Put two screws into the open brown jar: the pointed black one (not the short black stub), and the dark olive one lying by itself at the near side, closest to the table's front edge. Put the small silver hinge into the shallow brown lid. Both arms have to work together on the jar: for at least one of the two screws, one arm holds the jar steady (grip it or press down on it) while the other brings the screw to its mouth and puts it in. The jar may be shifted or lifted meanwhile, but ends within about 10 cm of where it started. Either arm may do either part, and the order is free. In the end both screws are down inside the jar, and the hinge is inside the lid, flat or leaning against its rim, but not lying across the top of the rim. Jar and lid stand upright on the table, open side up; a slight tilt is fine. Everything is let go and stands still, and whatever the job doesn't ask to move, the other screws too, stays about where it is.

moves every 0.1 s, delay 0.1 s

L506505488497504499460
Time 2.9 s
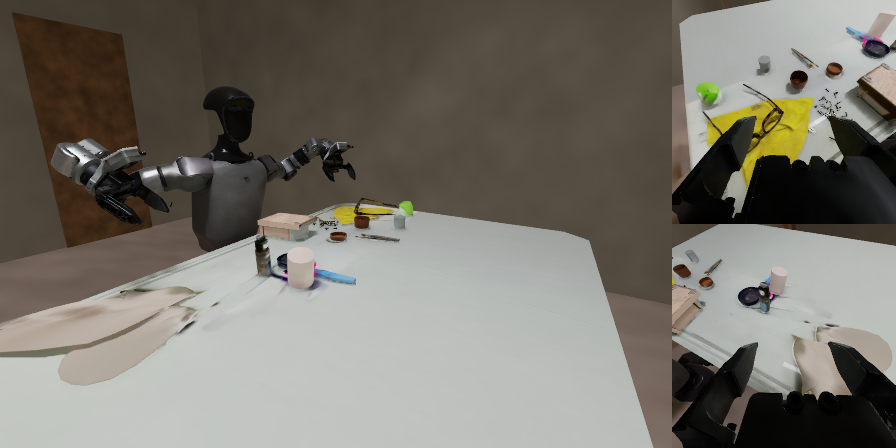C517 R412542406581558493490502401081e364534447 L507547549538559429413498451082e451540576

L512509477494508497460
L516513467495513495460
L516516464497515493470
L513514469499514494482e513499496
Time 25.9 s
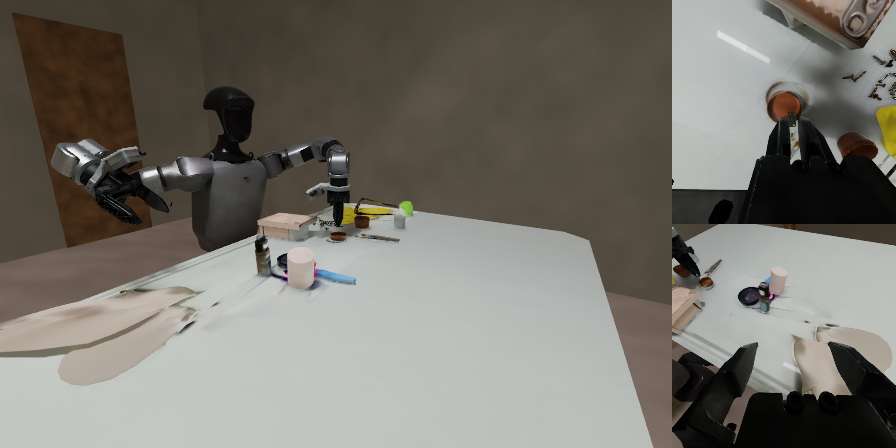C517 R412542406581559493490502401081e364534447 L500570483499600503506497600009e488516525

L503498493
L503498494
L502496494
L501496496
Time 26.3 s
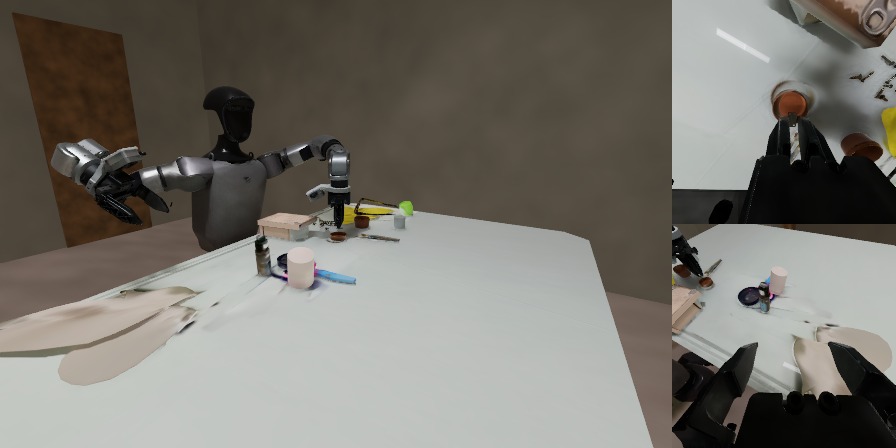C517 R412542406581559493490502401081e364534447 L501570481499600503504497600009e488515523

L501496498
L501496498
L501496498
L501496498
L501496498
L501496498
L501497498
L501497499
L501498499
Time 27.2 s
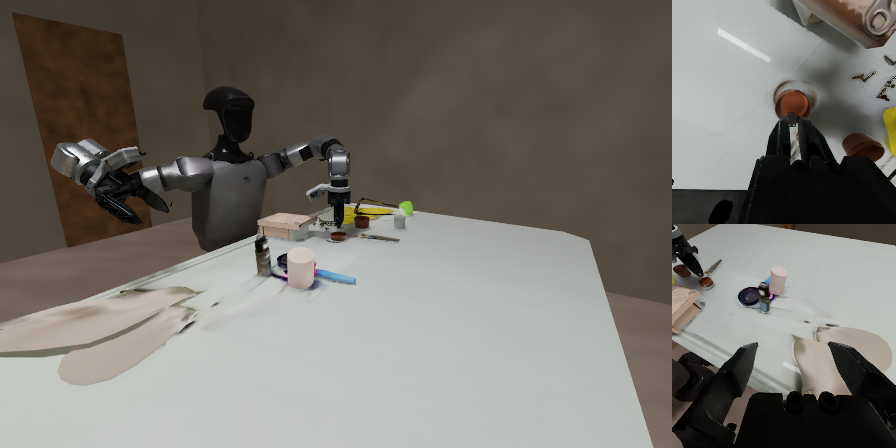C517 R412542406581559493490502401081e364534447 L501570481500600502504498600009e488515523

L501498499
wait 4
L499501501
L498503502
L497507503
L498510503
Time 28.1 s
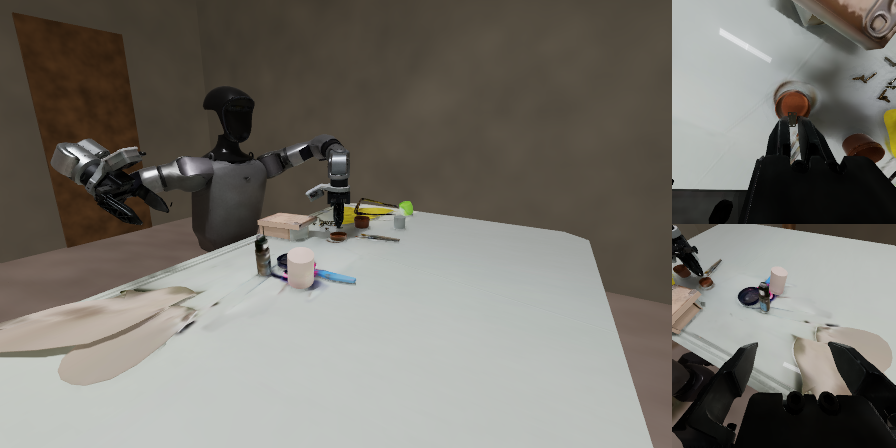C517 R412542406581559493490502401081e364534447 L500570481499600502503499600009e488515523

L500511503
L501511503
L501510503
L501507502
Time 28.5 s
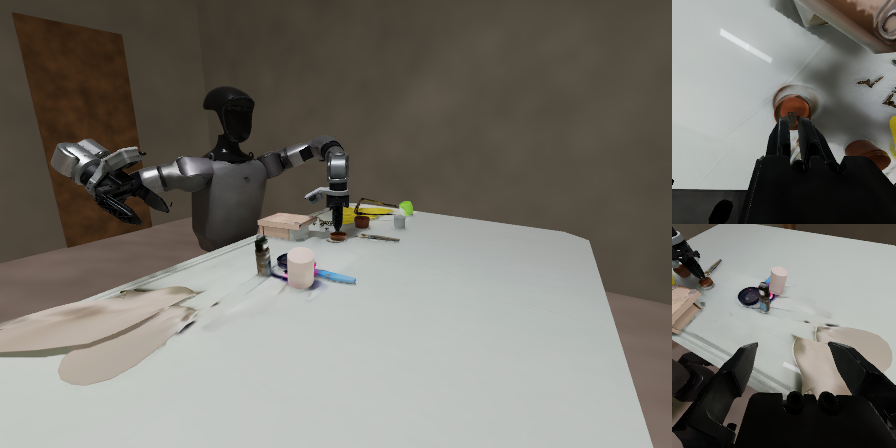C517 R412542406581559493490502401081e364534447 L500573481499600501503499600009e488516523

L500507502
L500508502
L500509502
L500508502
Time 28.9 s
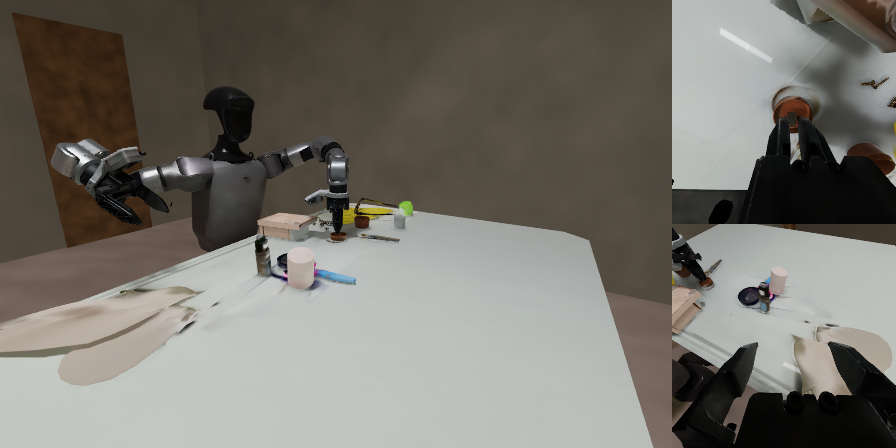C517 R412542406581559493490502401081e364534447 L500575481499600501503499600009e488516523

L500506502
L500504502
L500503502
L500503502
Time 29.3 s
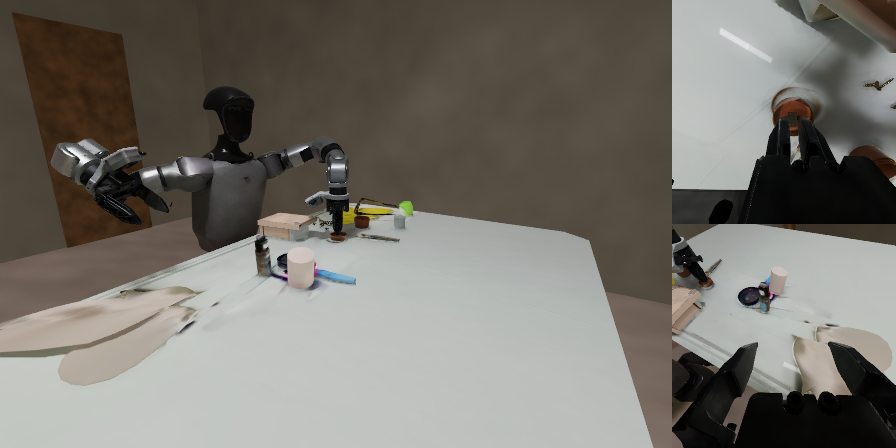C517 R412542406581559493490502401081e364534447 L500576481499600501503499600009e488517523

L500503502
L500503502
hold
hold
hold
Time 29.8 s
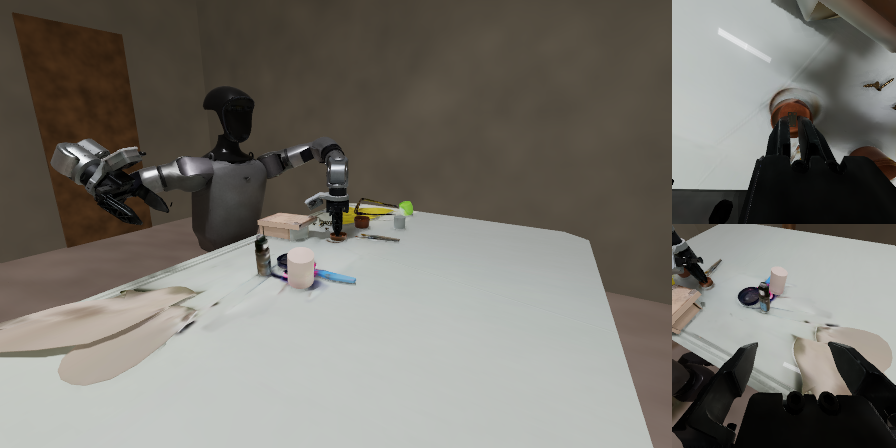C517 R412542406581559493490502401081e364534447 L500576482500600502504498600009e488517523

hold
R500500500500500500484 L501500500500499500514
R500500500500500500484 L501500500500499500506
R500500500500500500491
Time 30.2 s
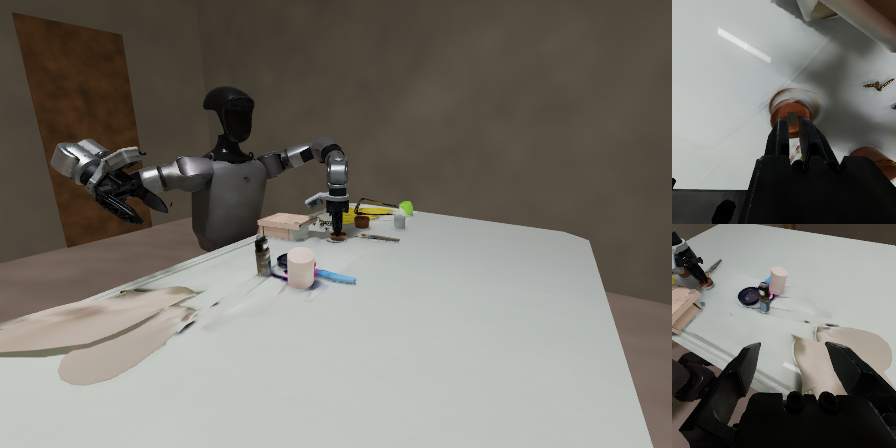C517 R412542406581559493490502401067e364534447 L500576482500600502503498600017e489517523

hold
hold
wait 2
R510502509500496498500 L499496501
R520504519500493496500 L499493502
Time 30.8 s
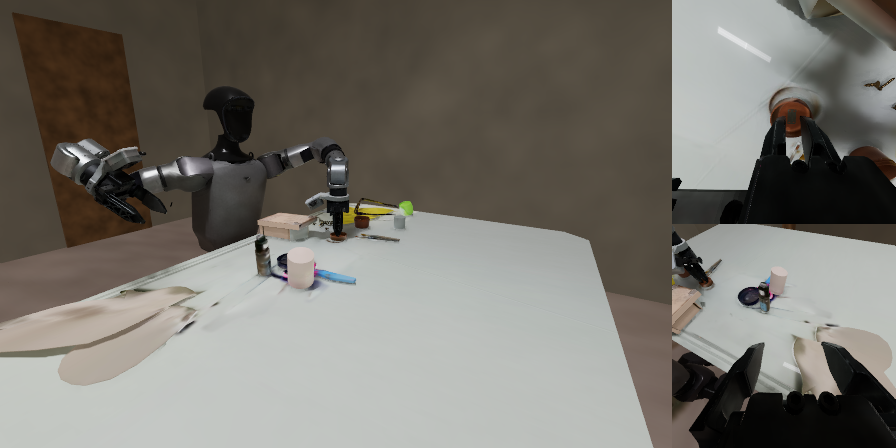C517 R413543406581558493490502401066e364535447 L500576482500600502503498600015e488517524

R529506528500489495500 L498489505
R531508532500488495500e499508503 L496487507500499501500
R532508533501488496500e500507502 L494487509
R522505524501491497500 L494491506
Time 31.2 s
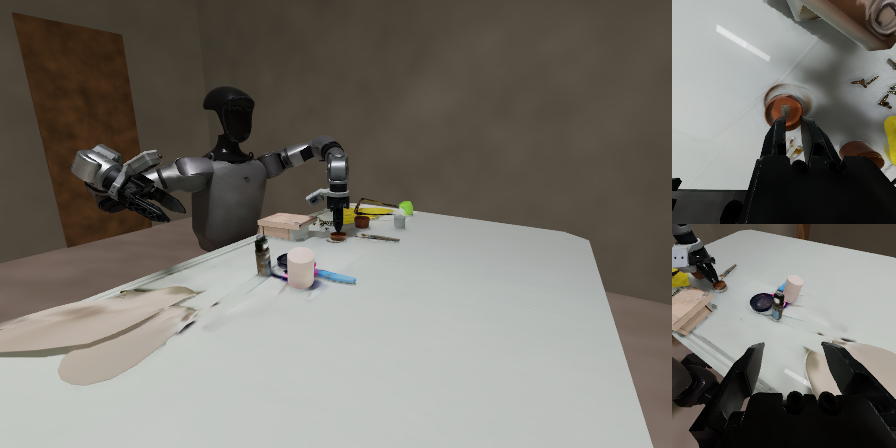C517 R423545415585553502502501400066e364538447 L500573484500600503501497600015e488515526

R523505523501491497500 L494493509499499502500
R525506525501491496500 L493493513499498503500
R530508531502489495500 L492492517499497503500
R520507523502493497500 L492495511
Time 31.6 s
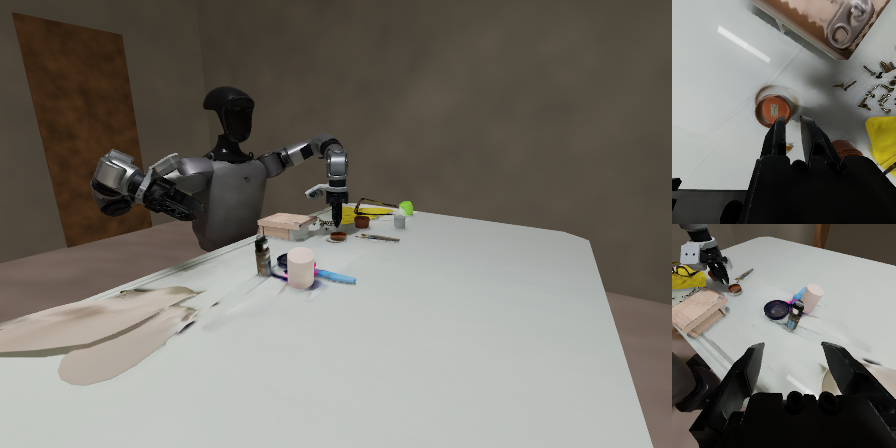C517 R431546423587549511513500401066e365541446 L499570489498600502498498600015e487514531

R521507523502493498500 L492496511500500503500
R524507525502492497500 L492497514500499503500
R530507532502489496500 L492496518499498504500
R520507523502492498500 L493497512500499503500
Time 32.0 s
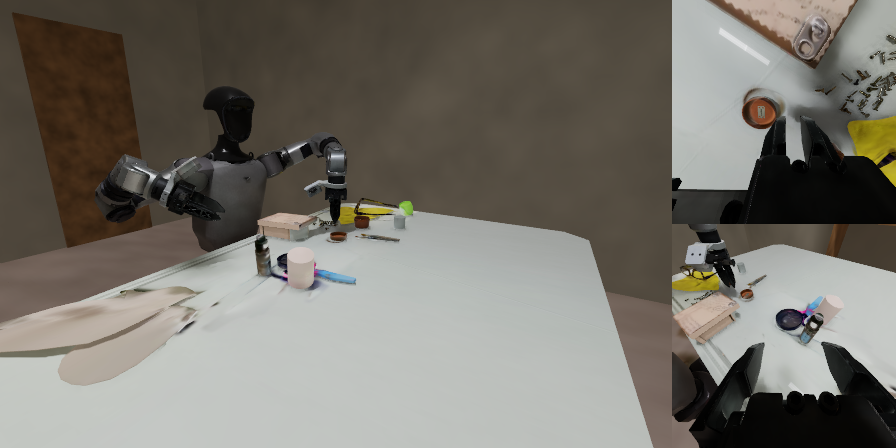C517 R440548431587545519521500402066e368544444 L497569494495600501495499600015e486513536

R520507524502493499500 L493498511500500504500
R524508526502493499500 L492498513499500505500
R530508532502490498500 L490498517499499506500e493497516
R520508524502493499500 L492498512499499504500e494495509
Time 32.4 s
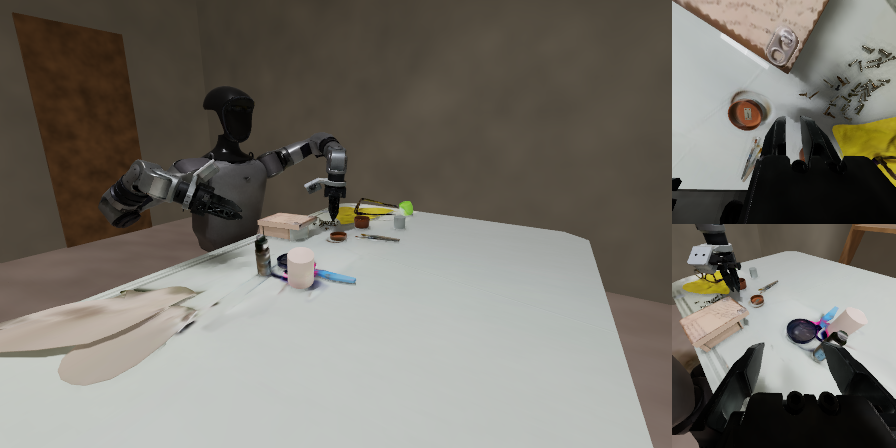C517 R448549439587542526529500404066e372547441 L496568500491600500493499600015e485513541

R520508524502493500500 L491500512500500506500
R524507526502493499500 L491502515500499508500
R529507532502491498500 L491501518499498508500
R519508524503493500500e513497490 L493500512500499506500
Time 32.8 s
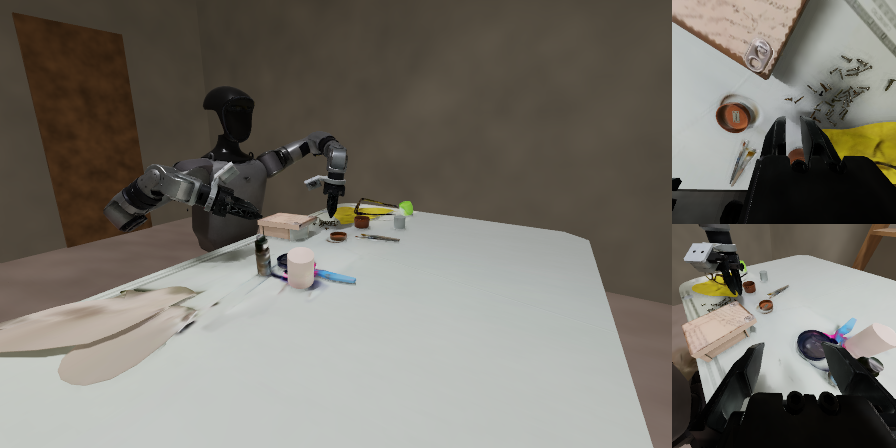C517 R457551446586540533536500407066e378547437 L494568505485599499490499600015e483513546

R519509525502493501500e515496489 L492501512500500506500
R524507526502493500500 L491500513500500507500
R530507532502492499500 L491501517499498508500
R519509523502495501500 L492501511499499506500
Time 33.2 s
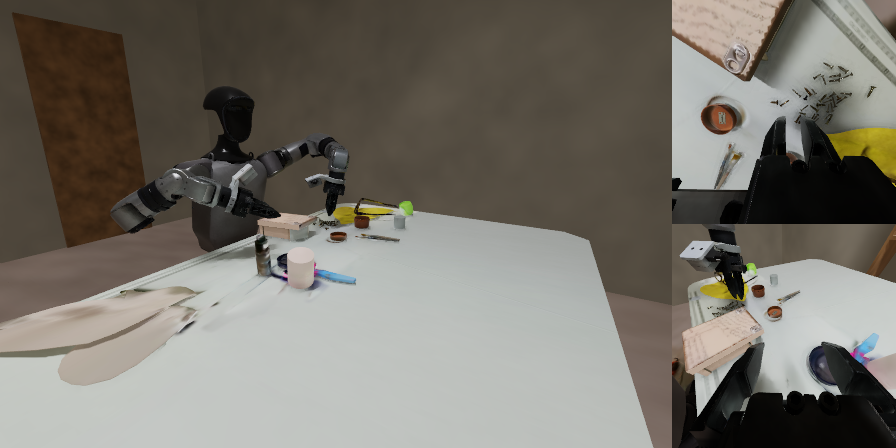C517 R465552455583538540544498410066e386548433 L493568510479598498488499599015e481514550

R518511523502495502500 L492501512499499506500
R522509525502495502500 L492502515499499507500
R529508531501493501500 L490502518499499508500
R518510522501495503500 L492502512500500506500
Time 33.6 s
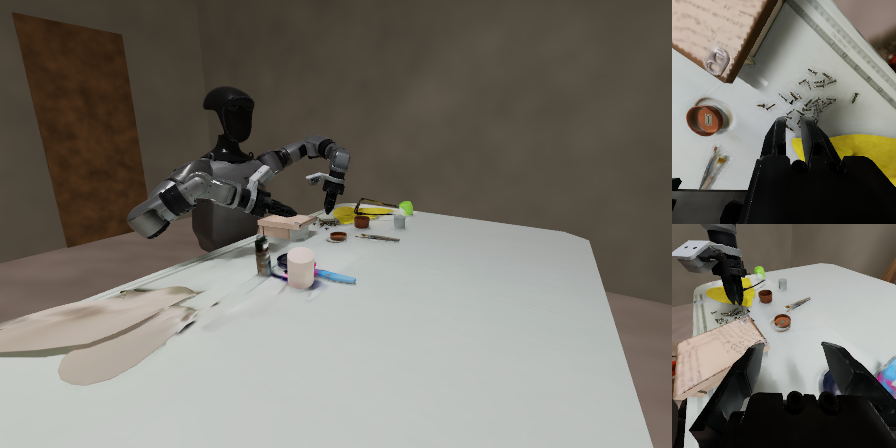C517 R473553463581537546550500413066e397550430 L491568515473596496485500599015e479516554

R518512521500496503500 L492502512500500505500
R523509523499496502500 L492502514500499505500
R530507529499494501500 L491502518499498506500
R520508519498496502500 L492502512499499505500
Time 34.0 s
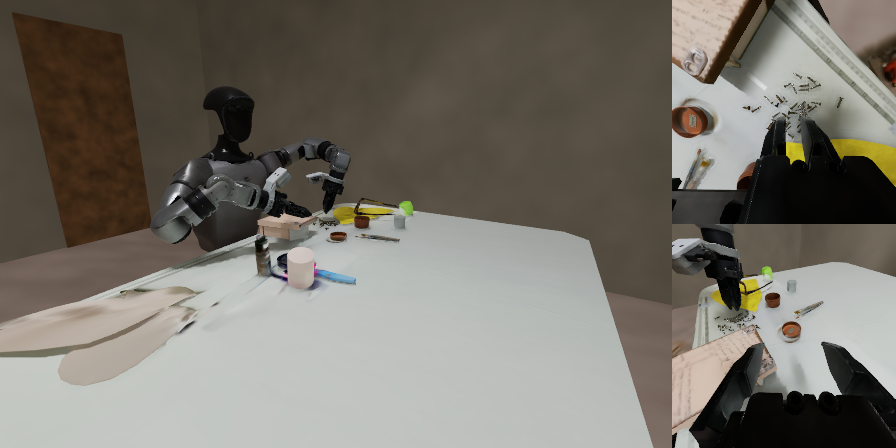C517 R481556472577537551555502416066e409553431 L489569520469595495482499598015e477518558

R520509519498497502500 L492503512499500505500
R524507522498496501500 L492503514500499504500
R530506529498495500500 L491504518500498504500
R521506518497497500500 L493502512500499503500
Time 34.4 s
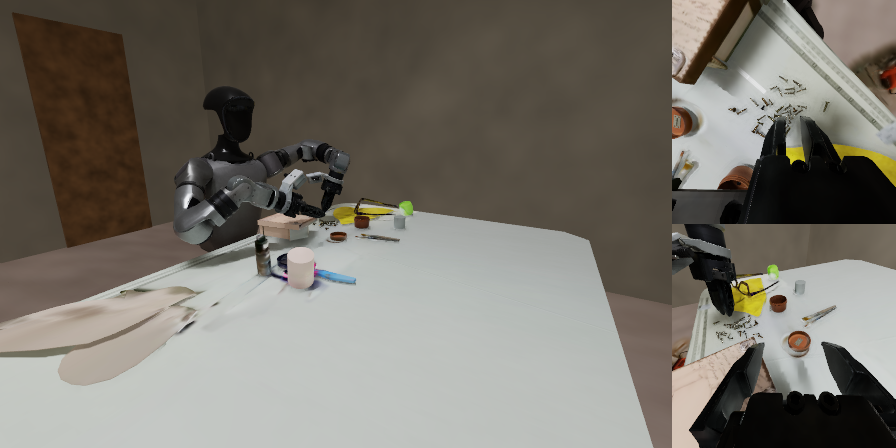C517 R489559479574539555558503419066e421554434 L488570526466594493479500598015e474520561

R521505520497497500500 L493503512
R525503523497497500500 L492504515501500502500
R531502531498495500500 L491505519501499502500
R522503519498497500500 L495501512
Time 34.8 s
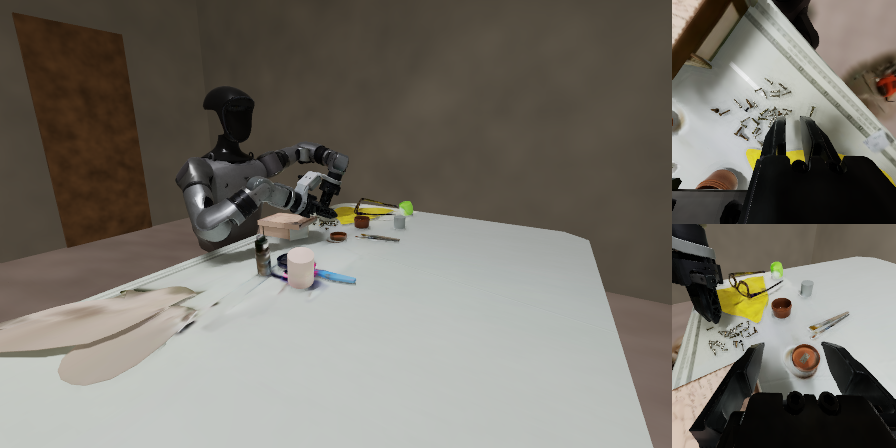C517 R497561487571542556561503421066e430554439 L484572532462592494475496597015e470522564

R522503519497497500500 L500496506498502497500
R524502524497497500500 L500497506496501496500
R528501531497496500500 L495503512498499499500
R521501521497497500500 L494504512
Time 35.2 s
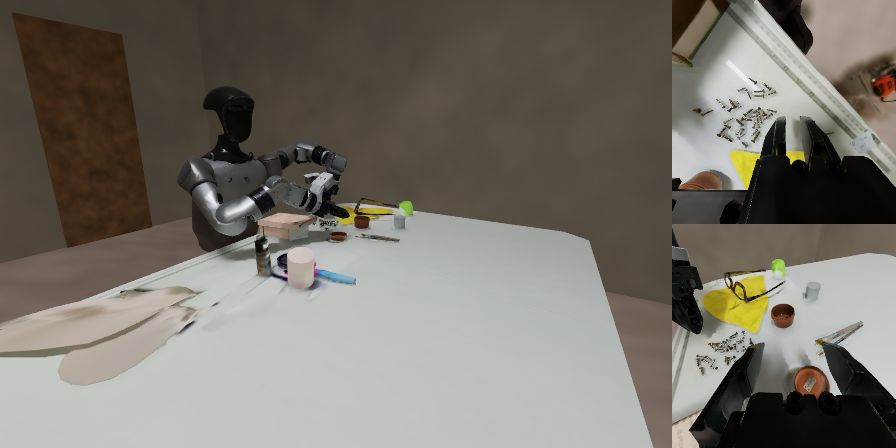C517 R505563495569544558563503423066e438552445 L484572536465593492475499597015e468521566

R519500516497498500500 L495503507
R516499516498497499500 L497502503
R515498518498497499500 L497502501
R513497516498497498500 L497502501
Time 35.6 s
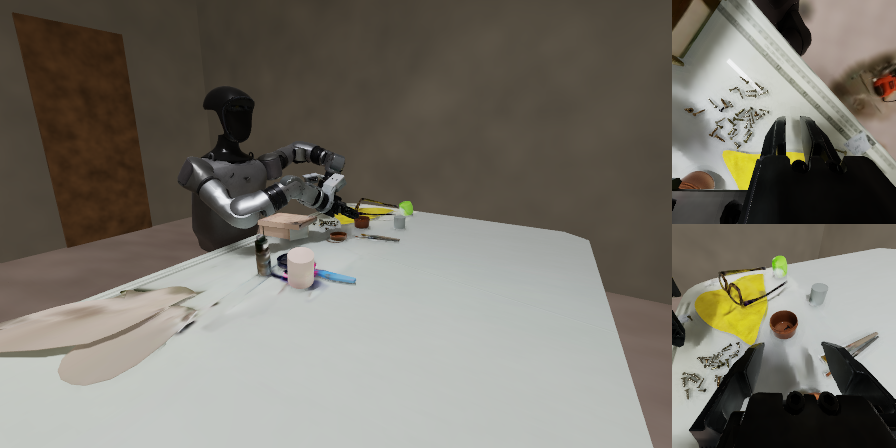C517 R511565499567547558564504423066e444549450 L484572537465594492475499597015e466521567

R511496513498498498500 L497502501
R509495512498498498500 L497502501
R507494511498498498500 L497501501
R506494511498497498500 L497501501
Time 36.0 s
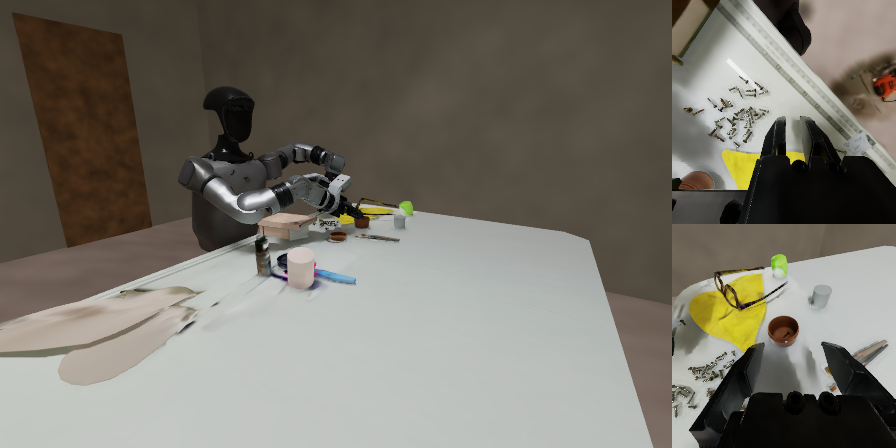C517 R515566502566548558564504423066e447548454 L484572537465594492475499597015e466521567

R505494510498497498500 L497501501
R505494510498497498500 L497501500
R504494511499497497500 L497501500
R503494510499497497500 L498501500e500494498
